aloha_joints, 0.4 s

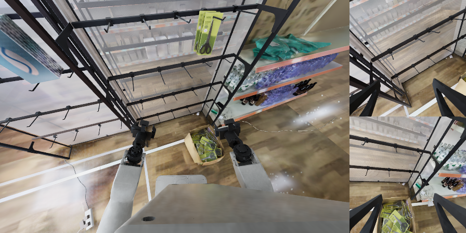R joints 30 -15 1 134 4 -36 -1, 443 -244 841, 93 0 -37, 11 -95 29, 89. L joints -30 15 -1 -133 -5 35 0, 447 240 837, 93 -1 -36, -13 -95 -29, 89. Torso joints -380. Base. Head 0 58. Camera 157 60 1385, 54 0 -84, -1 -100 0
[-0.515, 0.257, -0.020, -2.318, -0.091, 0.606, 0.006, 0.99, 0.521, -0.257, 0.014, 2.334, 0.078, -0.628, -0.009, 0.99, -0.380, 0.000, 0.000, 0.000, 0.000, 1.004]

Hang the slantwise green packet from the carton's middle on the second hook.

[-0.515, 0.257, -0.020, -2.318, -0.091, 0.606, 0.006, 0.99, 0.520, -0.257, 0.014, 2.334, 0.078, -0.628, -0.009, 0.99, -0.380, 0.002, -0.015, 0.042, 0.000, 1.004]
